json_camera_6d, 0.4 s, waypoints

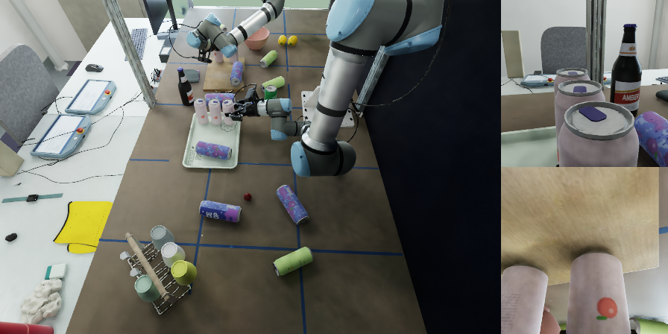R -206 -745 1609, 29 -27 92, -93 -29 21, 58. L -114 -290 1317, -92 -3 40, 26 -80 54, 58. Camera 1009, -1 -57 -82
{"right": {"position": [-0.206, -0.745, 1.609], "rotation": [-0.213, 0.916, 0.339, -0.933, -0.294, 0.208], "gripper": 0.058}, "left": {"position": [-0.114, -0.290, 1.317], "rotation": [-0.307, -0.595, -0.743, 0.261, -0.803, 0.535], "gripper": 0.058}}

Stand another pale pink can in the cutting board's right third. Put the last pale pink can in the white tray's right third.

{"right": {"position": [-0.204, -0.742, 1.612], "rotation": [-0.210, 0.916, 0.343, -0.933, -0.293, 0.211], "gripper": 0.018}, "left": {"position": [-0.113, -0.291, 1.318], "rotation": [-0.306, -0.595, -0.743, 0.261, -0.803, 0.535], "gripper": 0.017}}
